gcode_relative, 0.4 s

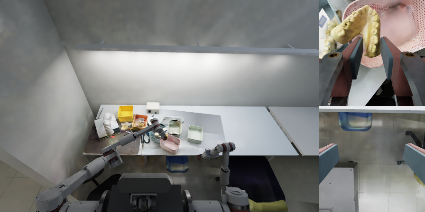R 397 -406 132, 24 1 -97, 2 -100 -1, 78. L 584 -108 125, 18 -27 -95, -81 -59 1, 24. Camera -105 -30 1217, 70 -3 -72, -1 -100 3

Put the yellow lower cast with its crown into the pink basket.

T2 G91 G1 X3.2 Y-16.3 Z-2.7 A2.1 B-1.3 C1.7 S0.0
